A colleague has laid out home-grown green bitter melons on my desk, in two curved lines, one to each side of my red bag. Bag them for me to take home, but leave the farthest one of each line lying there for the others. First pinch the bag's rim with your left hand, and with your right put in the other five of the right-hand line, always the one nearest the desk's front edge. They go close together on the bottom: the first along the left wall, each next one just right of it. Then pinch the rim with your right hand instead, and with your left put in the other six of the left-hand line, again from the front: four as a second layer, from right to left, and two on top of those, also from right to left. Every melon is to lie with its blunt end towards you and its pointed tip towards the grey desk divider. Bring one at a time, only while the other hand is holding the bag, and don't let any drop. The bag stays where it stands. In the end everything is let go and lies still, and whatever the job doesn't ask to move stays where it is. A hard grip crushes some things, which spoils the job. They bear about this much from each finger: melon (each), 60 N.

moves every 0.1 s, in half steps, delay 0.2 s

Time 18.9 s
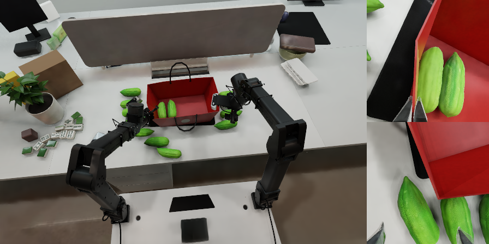C559 R551702379475595515513487598063 L456704386518564574581447526002

R523550488522454500500
R510522497516472502500
R504502502510488501500
R502494504
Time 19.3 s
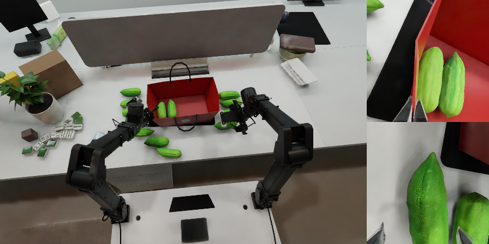C559 R557714374469593518480475595063 L456704386518564574581447526002

R502496502
hold
R504498498
R502498500
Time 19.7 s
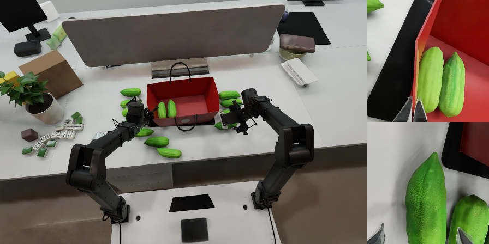C559 R557714374468593520477472593063 L456704386518564574581447526002

hold
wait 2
R495518508
R491538513500498500500
R490550515
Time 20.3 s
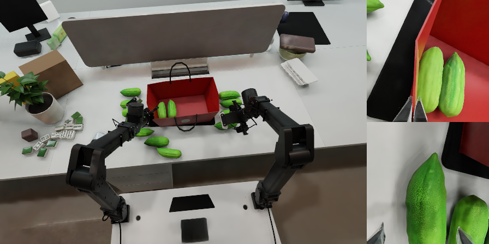C559 R557714375468592520477471593063 L456704386518564574581447526002

R489548511
R491538511
R491532509
R495518506498502500460
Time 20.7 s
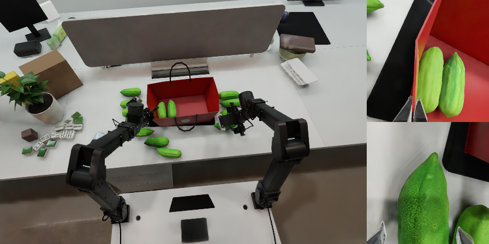C559 R556722377467592520476471593063 L456704386518564574581447526002

R500506500498502500460
R502502500498500500460
R500500500498500500460
R495472489496506502460
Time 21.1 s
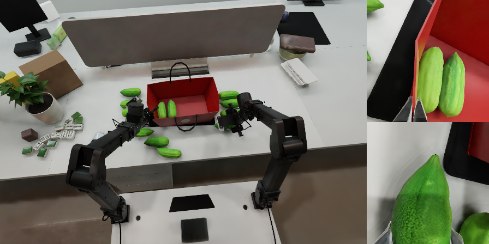C559 R555724378467592520476472593049 L456704386518564574581447526002

R490444481494512501460
R471406471489524505490
R458388461483536506490
R445386470477548508490
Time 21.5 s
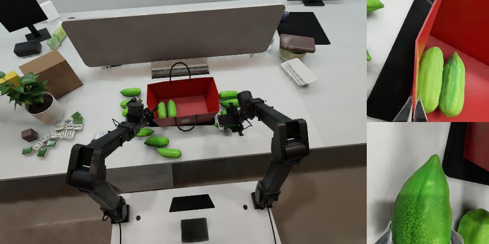C559 R553718375467593519481474595049 L456704386518564574581447526002

R439390484475556507490
R432412519475562507490
R429436547475566507490
R428470573475570505490
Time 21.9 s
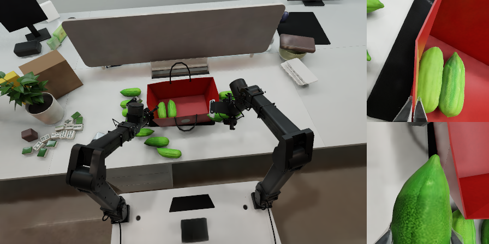C559 R541695373467593518509484598049 L456704386518564574581447526002

R427486583477572506490
R425510581479574508490
R426526575479574510490
R427548561480574514490
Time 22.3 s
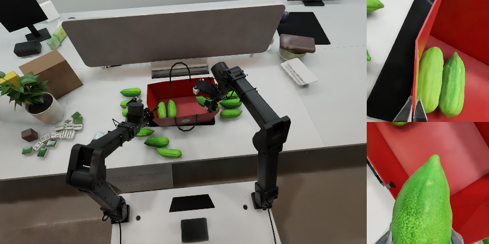C559 R525689388469593519548498588049 L456704386518564574581447526002

R429566547480576514490
R430576537482576516490
R428582533484574518490
R435576527486566519490
